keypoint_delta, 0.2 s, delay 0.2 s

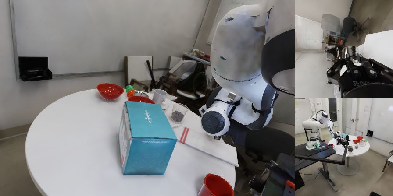R 447 388 696, 56 41 72, -4 88 -47, 36. Camera 504, 10 42 90, 97 -22 0

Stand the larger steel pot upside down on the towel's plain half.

R502500486496519489512450518
